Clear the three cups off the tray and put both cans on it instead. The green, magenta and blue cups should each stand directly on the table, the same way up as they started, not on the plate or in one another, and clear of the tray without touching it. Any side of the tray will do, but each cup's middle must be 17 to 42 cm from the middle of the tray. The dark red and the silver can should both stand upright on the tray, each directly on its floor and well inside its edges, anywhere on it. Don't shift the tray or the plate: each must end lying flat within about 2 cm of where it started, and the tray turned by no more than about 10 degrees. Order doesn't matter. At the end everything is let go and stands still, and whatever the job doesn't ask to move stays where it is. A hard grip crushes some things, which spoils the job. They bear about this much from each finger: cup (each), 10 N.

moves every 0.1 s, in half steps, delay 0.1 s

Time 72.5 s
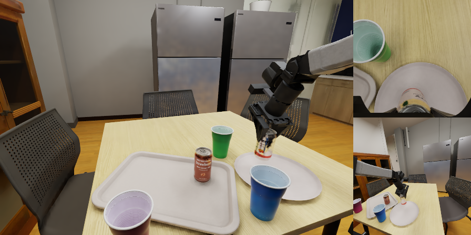C518 R574566383488588547597501523053

R427480428500480500490
R423456440509480502490
R423444453512480504490
R427448458512480504490
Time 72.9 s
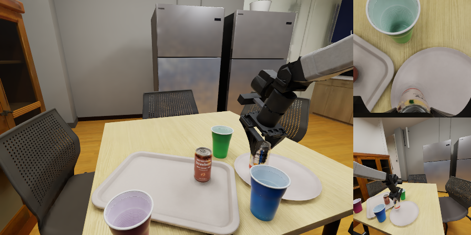C518 R564570370485590540594501534053

R427460458510478503490
R425472454506476502490
R423478453504476501490
R423476455504476501490
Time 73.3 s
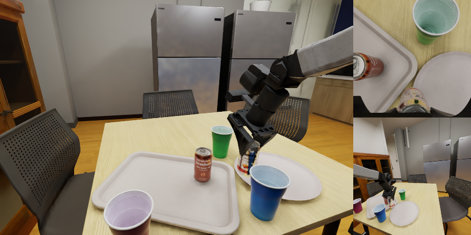C518 R551567363479589540590501545053

R422476457504476501490
R421476459504474501490
R420476463504474501490
R418480466504476501490
